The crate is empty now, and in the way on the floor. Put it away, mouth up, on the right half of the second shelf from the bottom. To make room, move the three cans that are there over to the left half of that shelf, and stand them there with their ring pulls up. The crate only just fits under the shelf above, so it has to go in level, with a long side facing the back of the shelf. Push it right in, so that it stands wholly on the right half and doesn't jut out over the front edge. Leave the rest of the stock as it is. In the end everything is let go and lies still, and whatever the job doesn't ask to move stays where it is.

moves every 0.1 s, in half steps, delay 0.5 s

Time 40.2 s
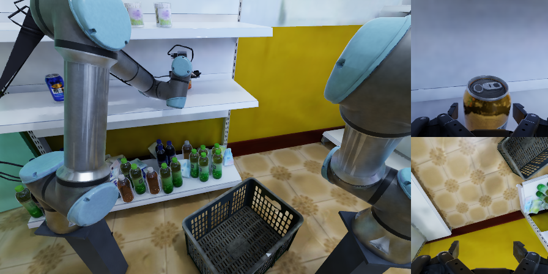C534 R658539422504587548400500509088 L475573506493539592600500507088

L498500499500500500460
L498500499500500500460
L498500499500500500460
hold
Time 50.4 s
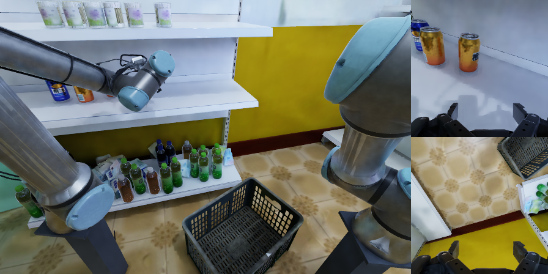C534 R658539422504587548400500509088 L431577446448557564572489569088

L511520424493500496500
L504512455
L503506476
L501504488
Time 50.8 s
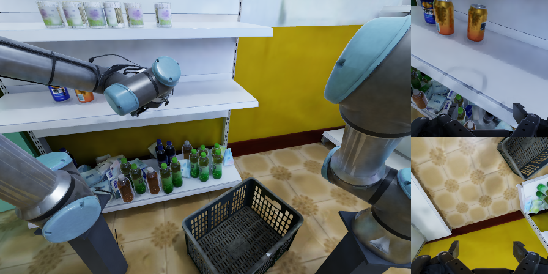C534 R658539422504587548400500509088 L443584423456567560573487567088

L500502494
hold
hold
hold
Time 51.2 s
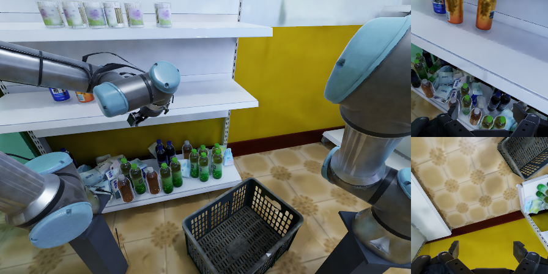C534 R658539422504587548400500509088 L445587412458570558572487568088

hold
hold
L508504500
L528516497499502498500
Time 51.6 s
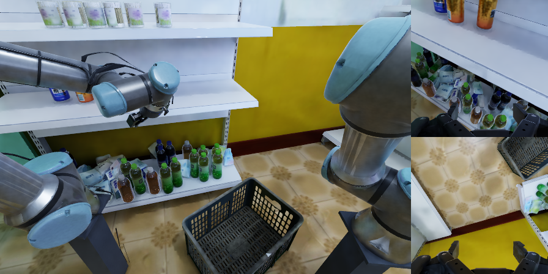C534 R658539422504587548400500509088 L445588411458570557572488568088

L560534494495504495500
L599558486494506492500
L640586475491508489500
L674616455487510488500
L700650431485512487500
L660624439486510490500
L669650414486510490500
L672676388484510491500
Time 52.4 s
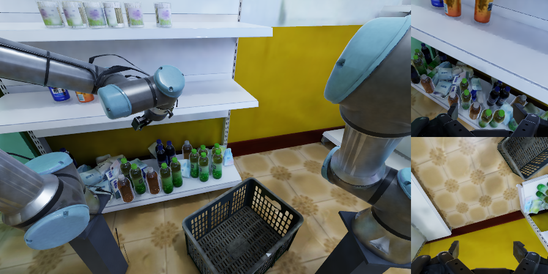C534 R658539422504587548400500509088 L451591410460572557573488567088

L638646406487508494500
L643678374485508494500
L639708346485508496500
L606670372487506496500
